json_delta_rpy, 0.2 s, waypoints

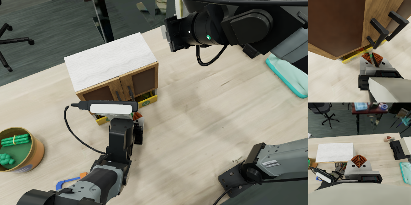R 372 -154 326, 74 -5 -67, -7 -100 0, 0. L 339 7 34, 70 -42 -58, -52 -86 -1, 14. Camera 66 58 659, 41 -21 -89, -46 -89 0

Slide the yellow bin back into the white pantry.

{"right": {"position": {"x": -0.1, "y": 0.0, "z": 0.1}}, "left": {"position": {"x": -1.1, "y": -0.1, "z": -0.7}, "rotation": {"roll": -0.3, "pitch": 0.4, "yaw": 0.4}, "grip": 0.42}}
